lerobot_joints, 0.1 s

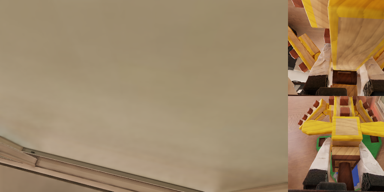R joints 57 113 -37 -73 8 -51, 202 78 285, 13 90 -42, 96 -22 -18, 31. L joints 6 85 -49 9 -32 -75, 234 268 212, -26 -45 -85, 96 -23 -17, 31. Camera 521 97 952, -45 -9 -89, -19 98 0
{"right_j1.pos": 56.8, "right_j2.pos": 113.2, "right_j3.pos": -36.8, "right_j4.pos": -73.4, "right_j5.pos": 8.1, "right_j6.pos": -51.5, "right_grip.pos": 31, "left_j1.pos": 6.2, "left_j2.pos": 84.6, "left_j3.pos": -49.1, "left_j4.pos": 9.2, "left_j5.pos": -31.9, "left_j6.pos": -75.0, "left_grip.pos": 31}

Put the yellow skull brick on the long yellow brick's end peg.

{"right_j1.pos": 56.8, "right_j2.pos": 113.2, "right_j3.pos": -36.8, "right_j4.pos": -73.4, "right_j5.pos": 8.1, "right_j6.pos": -51.5, "right_grip.pos": 0, "left_j1.pos": 6.5, "left_j2.pos": 84.5, "left_j3.pos": -49.0, "left_j4.pos": 8.7, "left_j5.pos": -31.0, "left_j6.pos": -75.3, "left_grip.pos": 0}
